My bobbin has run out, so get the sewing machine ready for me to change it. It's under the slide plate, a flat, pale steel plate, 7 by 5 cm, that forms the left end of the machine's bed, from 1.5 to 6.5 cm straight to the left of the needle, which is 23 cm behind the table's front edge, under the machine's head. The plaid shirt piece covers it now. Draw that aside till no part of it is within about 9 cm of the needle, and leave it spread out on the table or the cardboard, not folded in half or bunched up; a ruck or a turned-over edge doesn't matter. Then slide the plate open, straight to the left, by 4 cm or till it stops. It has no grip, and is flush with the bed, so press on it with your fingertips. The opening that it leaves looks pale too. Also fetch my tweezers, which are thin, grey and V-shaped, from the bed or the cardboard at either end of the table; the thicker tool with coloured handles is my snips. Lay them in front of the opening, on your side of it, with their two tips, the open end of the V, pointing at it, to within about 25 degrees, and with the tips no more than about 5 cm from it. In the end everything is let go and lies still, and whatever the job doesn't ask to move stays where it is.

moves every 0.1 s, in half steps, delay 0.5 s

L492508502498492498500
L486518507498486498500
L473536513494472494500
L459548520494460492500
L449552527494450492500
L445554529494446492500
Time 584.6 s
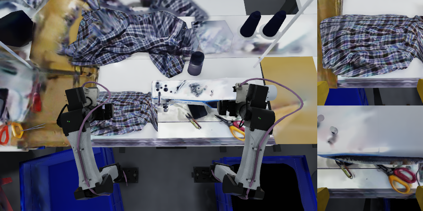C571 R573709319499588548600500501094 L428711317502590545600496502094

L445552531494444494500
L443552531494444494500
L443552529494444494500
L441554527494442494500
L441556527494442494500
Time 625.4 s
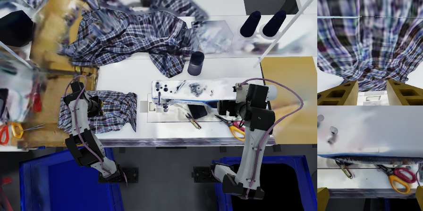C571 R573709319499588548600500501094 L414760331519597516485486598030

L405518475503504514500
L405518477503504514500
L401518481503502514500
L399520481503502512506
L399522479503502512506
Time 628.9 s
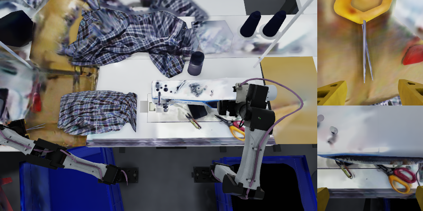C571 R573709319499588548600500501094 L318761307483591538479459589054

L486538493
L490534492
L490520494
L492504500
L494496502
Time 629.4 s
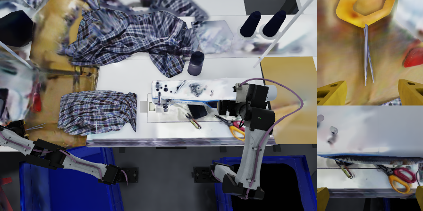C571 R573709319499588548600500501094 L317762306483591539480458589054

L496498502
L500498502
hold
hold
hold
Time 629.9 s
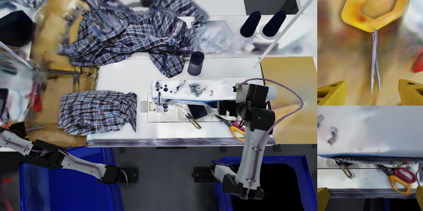C571 R573709319499588548600500501094 L316766305484591538480459589054

hold
L494514506500498500489
L485528513500498500489
L477542519500496498480
L473552523500496498486
L479546521500496498492
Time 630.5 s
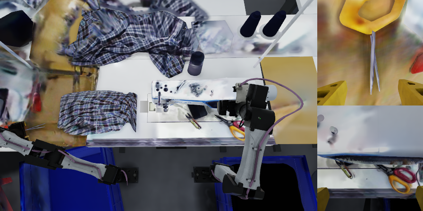C571 R573709319499588548600500501094 L315766305484591538480459589054

L487532519
L491522518
L491518520
L495516518
L497514514
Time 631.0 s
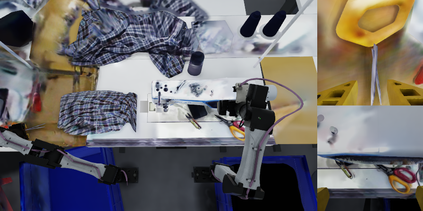C571 R573709319499588548600500501094 L311774307484591538479459589030

L499510512
L500508510
L500508510498498500470
L500508508498498498470
L500508508498498498490
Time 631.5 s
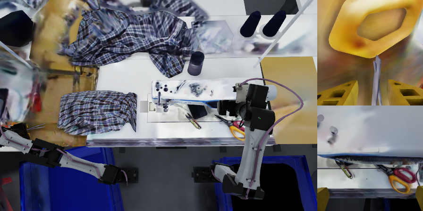C571 R573709319499588548600500501094 L310776308483591539479458588030

L502506502
L504502496
L504500494
L506482492
L508466492
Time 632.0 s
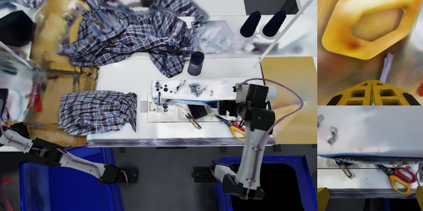C571 R573709319499588548600500501094 L310777310482590539479458588000

L513450487500512500500
L513434485502526502500
L521430483502540502500
L529434481502550500500
L539460472500550494500
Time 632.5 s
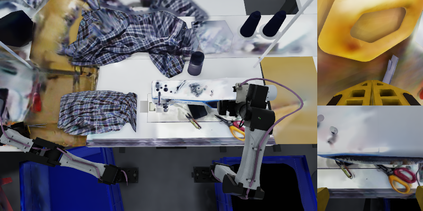C571 R573709319499588548600500501094 L311777309484591538478460589000

L552482467500548492500
L553500473497536486500
L537500484502524490500
L520496493504514496500
L510494496504510498500
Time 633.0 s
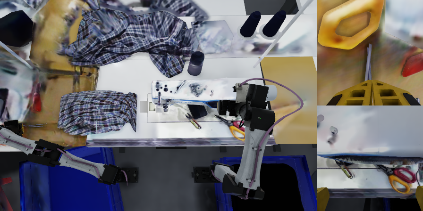C571 R573709319499588548600500501094 L310762309484589542499457590000

L504496496504506500500
L502496496506504500500
L500496498
L500496496
hold
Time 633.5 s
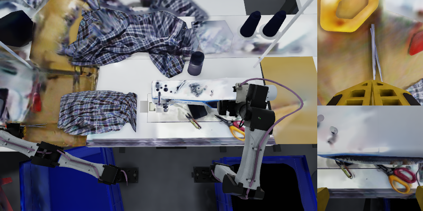C571 R573709319499588548600500501094 L316762306494591541508460591000

hold
L500494502
L496480502500500506500
L492466504502500510500
L492464502502500510500
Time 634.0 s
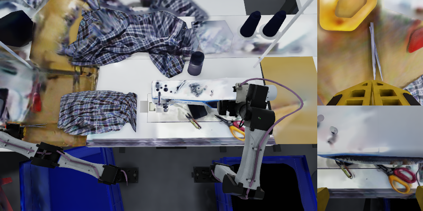C571 R573709319499588548600500501094 L316763306496590543509457590000

L496472502502500508500
L500486502
hold
L502516500
L502522500
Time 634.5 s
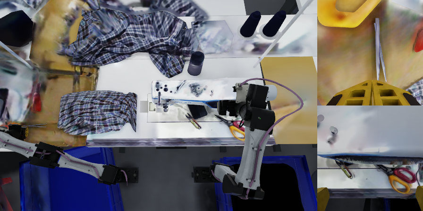C571 R573709319499588548600500501094 L316763306496590543510457590000

L502520500
L502520500
L502514500
L502514500
L502514500
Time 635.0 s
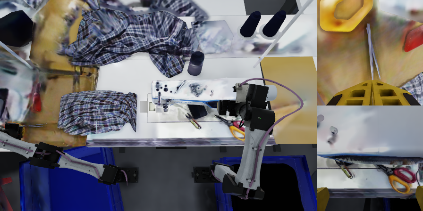C571 R573709319499588548600500501094 L316759306493589544511457589000

L502512500
L500506500
L500506500
L500506500
L495518514498490500514
L489530529498480502512
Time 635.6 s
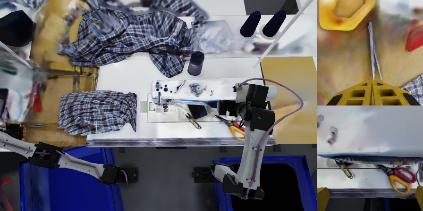C571 R573709319499588548600500501094 L316761306495590544510457590000

L480534541498466506526
L465508556499458520517
L450482552503464528512
L446476539503470528500
L449484519505478524500
L462496506503484518500
L474494499501490512500
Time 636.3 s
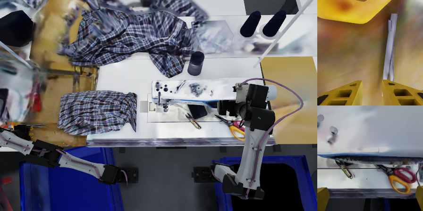C571 R573709319499588548600500501094 L319777309498592539497461592028

L480502501498494510500
L484510503498494508500
L490510500498494504500
L492516500496494502500
L496522500496496500500
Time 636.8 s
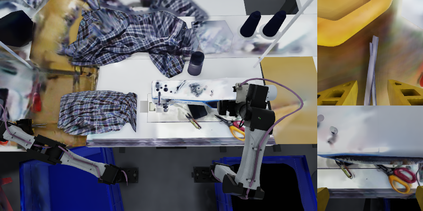C571 R573709319499588548600500501094 L314778316486590541492458590031

L496526500494496500500
L498530502494496500500
L498536504494496498500
L500540504494496498500
L502540502494496496500
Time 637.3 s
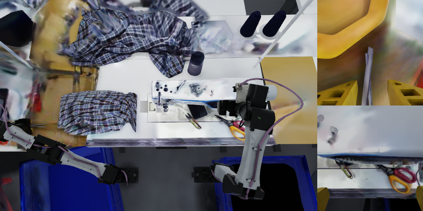C571 R573709319499588548600500501094 L312778316482589542492456590031

L504540502494496496500
L506540500494496494500
L508540500494498494500
L510540498492498494500
L510540498492498494500
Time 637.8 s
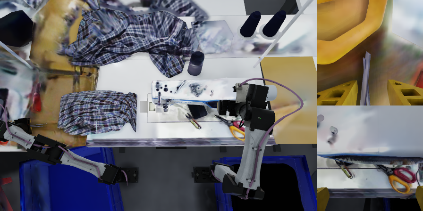C571 R573709319499588548600500501094 L310778317480588542493455589031

L510540498492498494500
L512540497492498492500
L512540495492498492500
L512540495492498492500
L512540495492498492500
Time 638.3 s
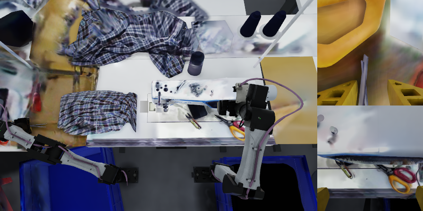C571 R573709319499588548600500501094 L310778317479588543493455589031

L512540495492498492500
L512540495492498492500
L500500500500500500500
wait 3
L502508498496500498500
L504514496492498498500
L506520496492498498500
L508526494494498498500
L508524494494500496487
L510526494494500496487
L510522496494500496492
L510520496496500494500
L510520496494500494500
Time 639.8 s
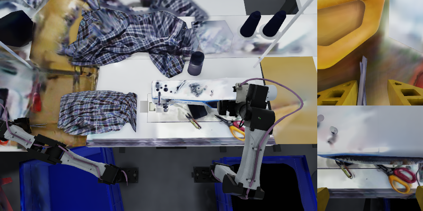C571 R573709319499588548600500501094 L309778317478588542492455589029

L510520498494500494500
L510520496496500494482
L510518496496500494482
L510516498496500494495
L512516495496500494500
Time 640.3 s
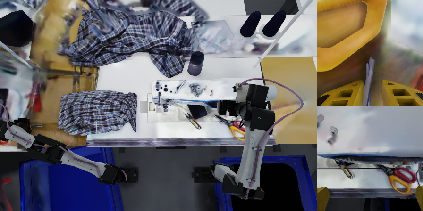C571 R573709319499588548600500501094 L309778317477588542492456589018

L512514495496500494500
L510514496496500494500
L512496493496500494496
L514478491496500494496
L515452487
